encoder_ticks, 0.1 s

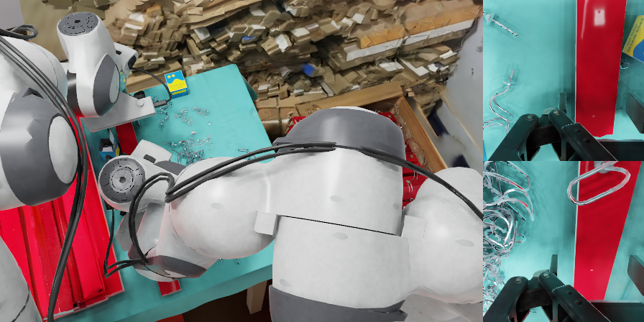R joints -91 -36 144 -129 10 168 52, 401 123 20, 34 -1 -94, 3 100 0, 71. L joints -10 36 -7 -111 6 147 -20, 593 122 17, 0 -1 -100, 3 100 -1, 63. Camera -55 69 987, 43 -16 -89, -35 -94 0
1014,1638,3688,581,2157,3963,2637,71,1934,2460,1967,789,2115,3719,1820,63

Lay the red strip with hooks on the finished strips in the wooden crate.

1007,1631,3694,589,2157,3965,2633,67,1931,2468,1969,798,2117,3719,1814,59
